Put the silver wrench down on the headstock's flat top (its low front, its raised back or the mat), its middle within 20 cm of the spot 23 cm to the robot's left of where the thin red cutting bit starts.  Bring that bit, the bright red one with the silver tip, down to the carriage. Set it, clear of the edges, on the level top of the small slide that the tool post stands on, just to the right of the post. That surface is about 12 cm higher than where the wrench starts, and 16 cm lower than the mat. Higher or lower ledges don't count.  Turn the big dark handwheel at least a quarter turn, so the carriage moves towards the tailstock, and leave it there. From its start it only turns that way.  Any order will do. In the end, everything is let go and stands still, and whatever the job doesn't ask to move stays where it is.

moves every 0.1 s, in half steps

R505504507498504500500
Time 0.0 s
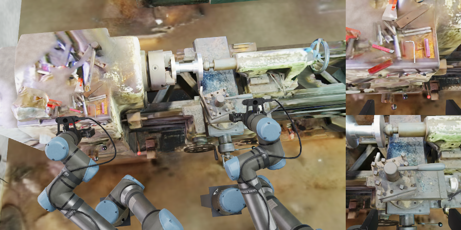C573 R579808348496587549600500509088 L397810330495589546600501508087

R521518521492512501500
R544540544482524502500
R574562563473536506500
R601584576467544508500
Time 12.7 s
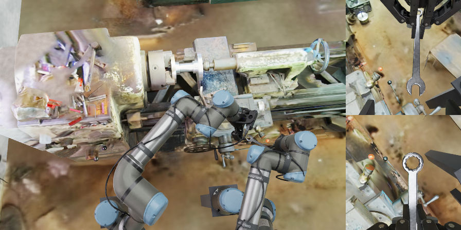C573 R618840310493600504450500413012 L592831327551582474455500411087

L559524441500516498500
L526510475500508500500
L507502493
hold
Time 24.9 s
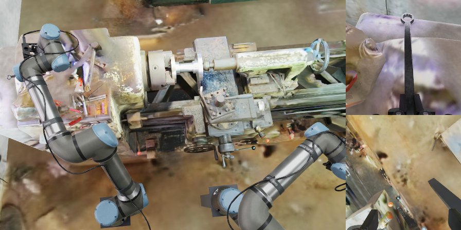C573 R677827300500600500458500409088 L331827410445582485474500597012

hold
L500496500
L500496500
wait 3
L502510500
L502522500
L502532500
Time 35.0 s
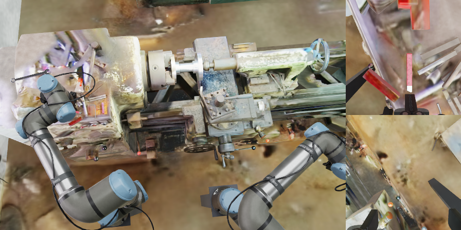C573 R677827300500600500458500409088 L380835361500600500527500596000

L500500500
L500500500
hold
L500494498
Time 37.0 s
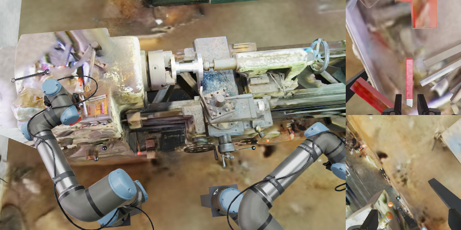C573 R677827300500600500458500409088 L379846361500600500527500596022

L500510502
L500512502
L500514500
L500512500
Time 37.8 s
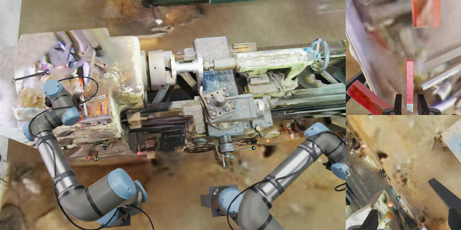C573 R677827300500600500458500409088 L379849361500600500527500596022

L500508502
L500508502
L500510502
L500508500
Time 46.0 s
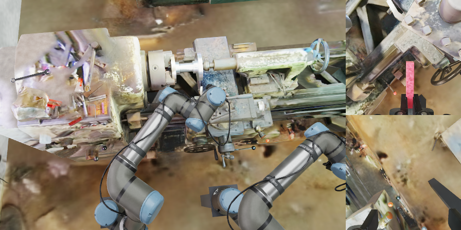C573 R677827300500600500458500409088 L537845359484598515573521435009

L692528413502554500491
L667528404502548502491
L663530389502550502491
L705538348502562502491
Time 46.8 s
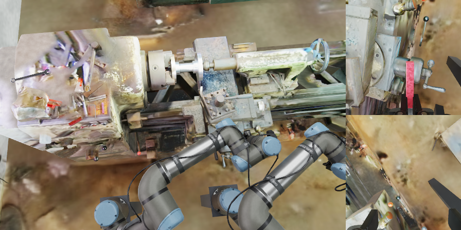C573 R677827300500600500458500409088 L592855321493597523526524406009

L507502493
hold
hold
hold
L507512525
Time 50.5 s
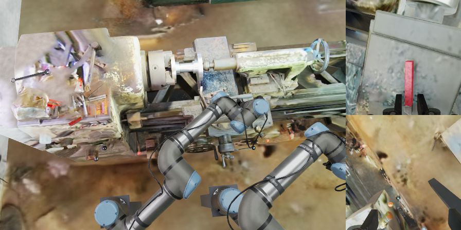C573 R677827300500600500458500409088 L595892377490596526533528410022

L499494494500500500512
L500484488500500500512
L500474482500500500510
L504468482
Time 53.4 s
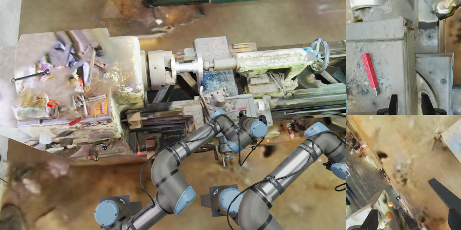C573 R677827300500600500458500409088 L594889359496591540501540408033

L466522437519540511500
L455522429520542513500
L444518424520542513500
L433516418520542515500
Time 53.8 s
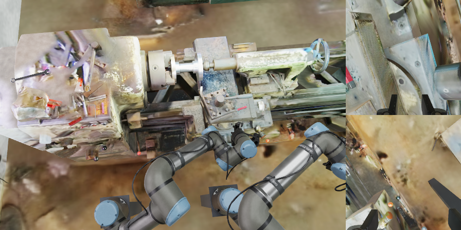C573 R677827300500600500458500409088 L585893346501586552474550417033

L419512412520540515500
L410508409522538517500
L402504408522536515500
L395500409522536517500
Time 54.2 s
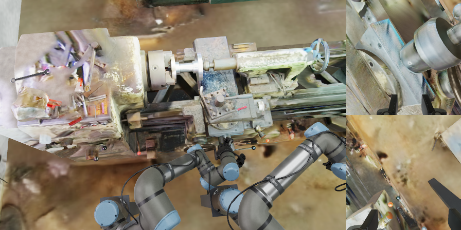C573 R677827300500600500458500409088 L568894329506578562451556434033

L389498410522534517500
L385494413522530517500
L384490417520528517500
L387486424518524515500
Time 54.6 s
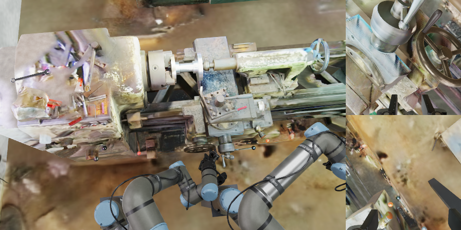C573 R677827300500600500458500409088 L548893314511570570434558452033

L394486431516522514500
L403486440514518512500
L416486450513516512500
L431488460511512510500
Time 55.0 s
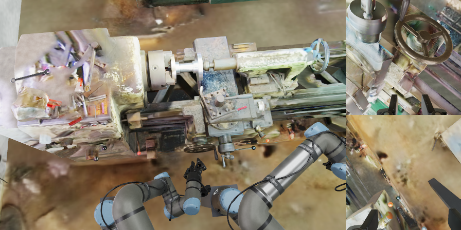C573 R677827300500600500458500409088 L530891303514565575424556466033

L448492471509508507500
L468494481506506503500
L487496492
hold
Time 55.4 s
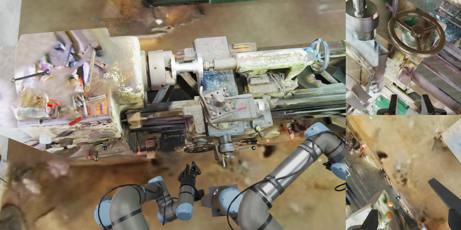C573 R677827300500600500458500409088 L525889300515563576422555470033

hold
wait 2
L508508503
L529524510495504495500
L558550520489508488500
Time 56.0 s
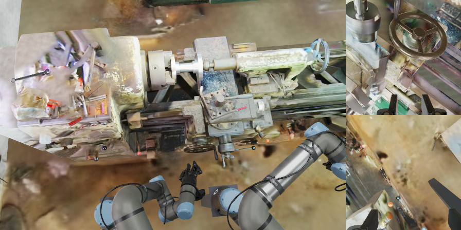C573 R677827300500600500458500409088 L528892301517564575423556470033

L582574532486514482500
L600596538485518476500
L609610543486524472500
L609620543486528468500
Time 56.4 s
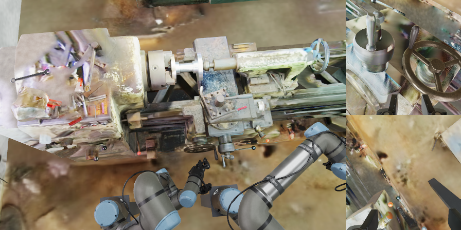C573 R677827300500600500458500409088 L546908308537566566429566474033

L601624540490530468500
L584622534492532467500
L565616523496532469500
L543608510500532470500
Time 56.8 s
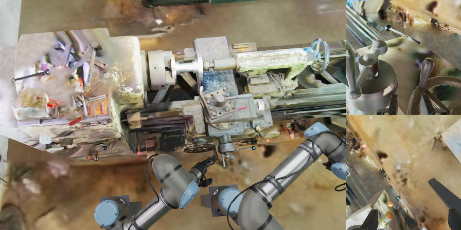C573 R677827300500600500458500409088 L561929314562558554440578484033

L529594498504528474500
L514578490505524478500
L504558488504518484500
L497536490503512490500
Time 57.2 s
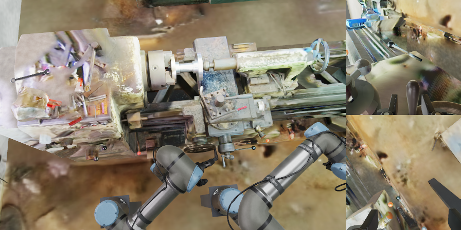C573 R677827300500600500458500409088 L564942312576547545449586495033

L499518494501506496500
L498506498
hold
hold
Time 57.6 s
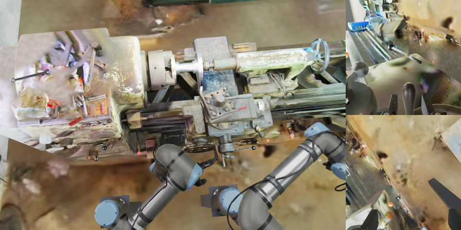C573 R677827300500600500458500409088 L563943312577546544450587496033

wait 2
L505506505
L513510512
L518512519
L518512519
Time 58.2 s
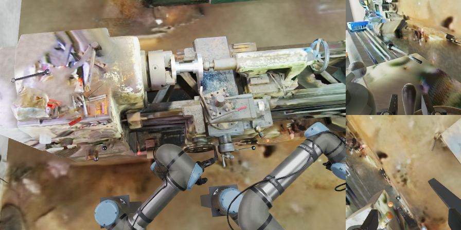C573 R677827300500600500458500409088 L565945314577547544450587496033

L518512519
L518512519
L516512518
L516512518
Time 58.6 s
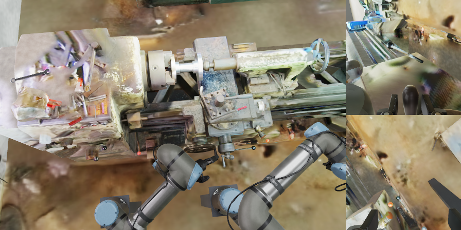C573 R677827300500600500458500409088 L569946317577547544450587496033

L516512518
L518514519
L513522512499500506500
L509530505498500512500
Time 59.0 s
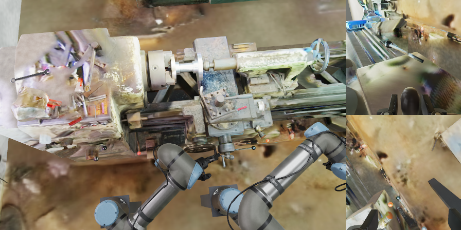C573 R677827300500600500458500409088 L571949320576548544448586495033

L504522501499498510500
L504520501501500510500
L504522503501500510500
L502522500501500510500
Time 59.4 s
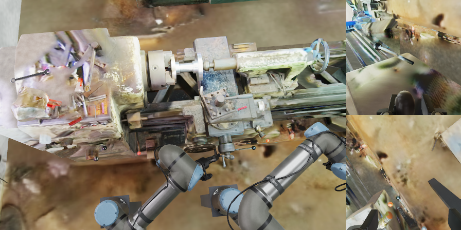C573 R677827300500600500458500409088 L572954320572553544443582495034

L500522502499498510500
L498526500498500512500
L498534502498500516500
L496534501500500516500
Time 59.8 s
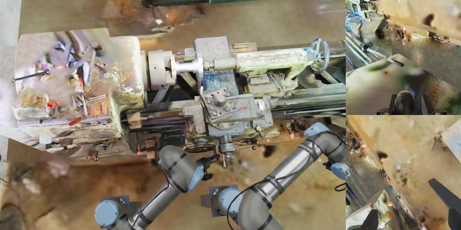C573 R677827300500600500458500409088 L571959320568559543436577494034

L494532501500500516500
L492532501500500516500
L490532501498500516500
L488530500498500514500
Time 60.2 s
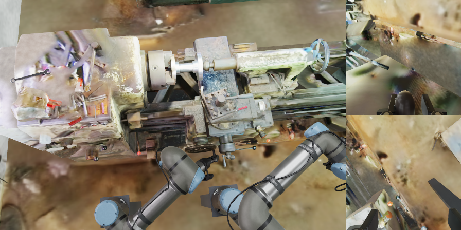C573 R677827300500600500458500409088 L570965320562566543429570494034

L486528500498500514500
L486528500500500514500
L482530500500498516500
L482526500500500516500
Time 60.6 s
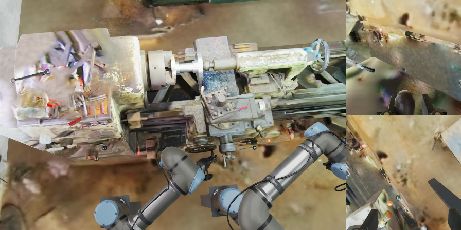C573 R677827300500600500458500409088 L567970320555571543423564493033

L480526499498500516500
L480524499498500516500
L478520499498500516500
L474518498500500516500
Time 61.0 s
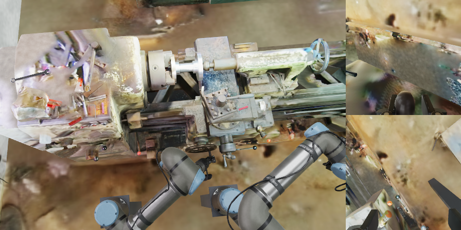C573 R677827300500600500458500409088 L563974320548577541417555493033

L474516498500500516500
L472516500500498516500
L472512498498500516500
L472510498498500516500
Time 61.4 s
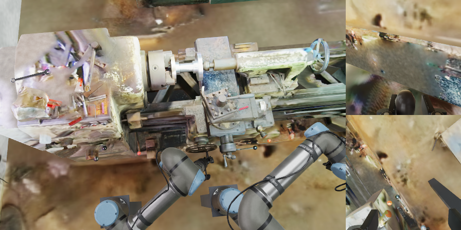C573 R677827300500600500458500409088 L558977319540582541412547492033

L472508498498500516500
L470508500500500516500
L468506500500500514500
L470504498500500514500
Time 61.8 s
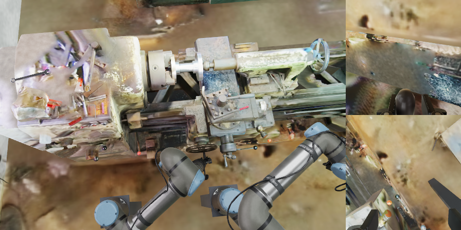C573 R677827300500600500458500409088 L553979319532586540408538492033

L470502498500498516500
L470500500500500516500
L468498498498500516500
L468496498498500516500
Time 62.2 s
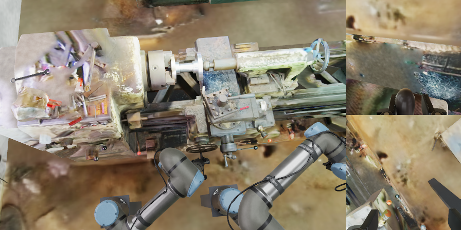C573 R677827300500600500458500409088 L547979319523589539405529492033

L476484495499500510500
L487474492
L493468489
L497470490
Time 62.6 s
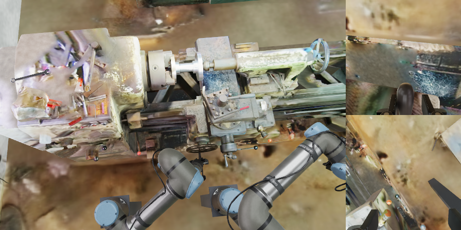C573 R677827300500600500458500409088 L544975317521590539404526492033

L496470487502500500540
L496470485502500500540
L494470483500500500540
L496470483500500498540
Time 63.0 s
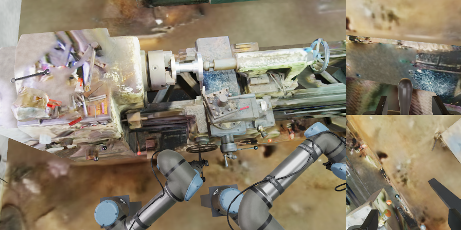C573 R677827300500600500458500409088 L543971314520590539404525492065

L496470483500500500528
L498476488500500500516
L498476488500498500505
L498476486
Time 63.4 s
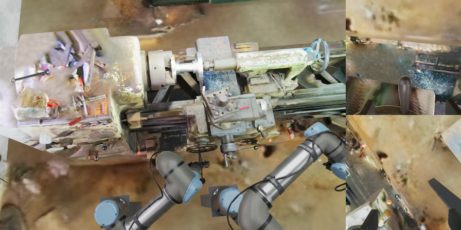C573 R677827300500600500458500409088 L542966311520590539404525491087

L497470481
L498478486
L499488492
hold
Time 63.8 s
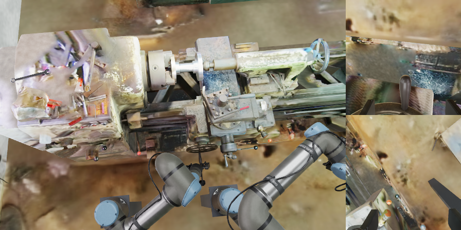C573 R677827300500600500458500409088 L542963309520590539404526491087

hold
hold
hold
hold
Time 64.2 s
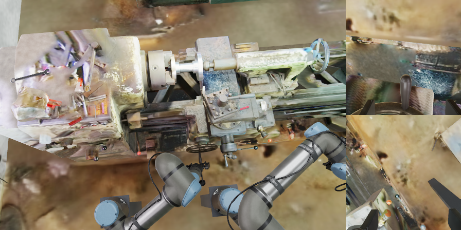C573 R677827300500600500458500409088 L542963309520590539404526491087

hold
hold
hold
hold
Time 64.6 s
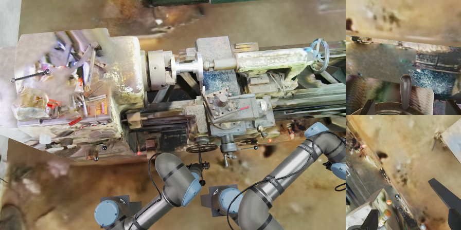C573 R677827300500600500458500409088 L542963309520590539404526491087

hold
hold
hold
hold
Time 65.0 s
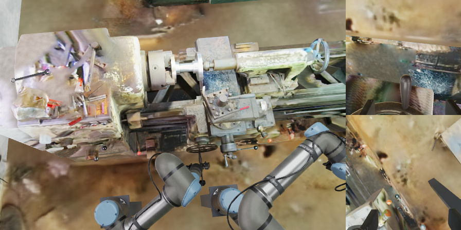C573 R677827300500600500458500409088 L542963309520590539404526491087

done
